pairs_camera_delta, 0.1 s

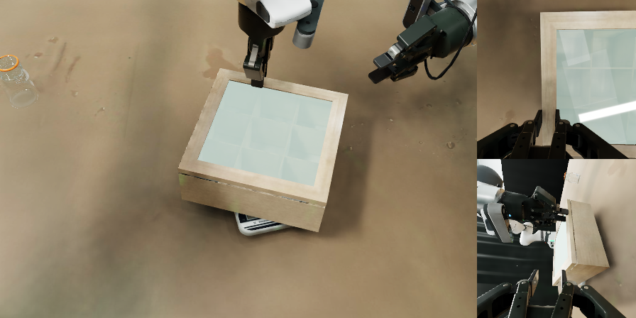R 236 -150 871, -86 48 -19, 5 43 90, 40. L 36 -145 906, -1 59 81, -26 78 -57, 25. Camera 778, 1 -59 -81

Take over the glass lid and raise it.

R: position x=-9 y=+4 z=-2 rotation rx=+0.1 ry=+0.1 rz=+0.1 grip=-1 | L: position x=+0 y=-2 z=-5 rotation rx=+1.2 ry=+0.5 rz=-0.1 grip=-25
